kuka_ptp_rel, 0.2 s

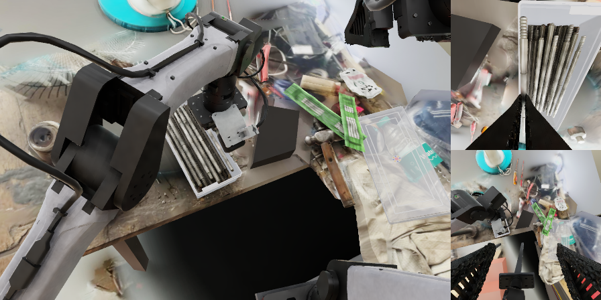R joints -15 77 99 -84 -5 -12, 276 -284 425, 48 -2 -88, -3 -100 1, 94. L joints -43 156 139 -71 1 118, 383 -128 86, 2 -4 -100, -32 95 -4, 7. Camera 27 -1 663, 44 -21 -87, -21 -97 13

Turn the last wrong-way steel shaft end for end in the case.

L: PTP_REL {A1 -0.05, A2 0.33, A3 -0.25, A4 0.44, A5 -0.16, A6 0.00}
L: GRIP(0.0)
